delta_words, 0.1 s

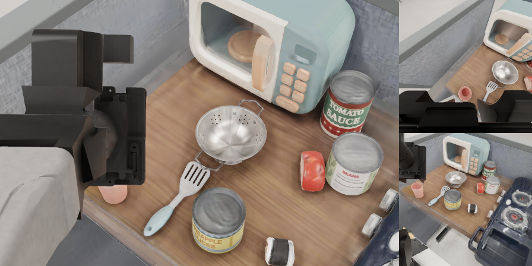R -110 522 342, 0 75 66, 100 1 -1, 57. Camera 615, 0 80 60, 100 0 0

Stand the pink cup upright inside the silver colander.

R right 1 down 14 near 7 tipnear 3 open 1
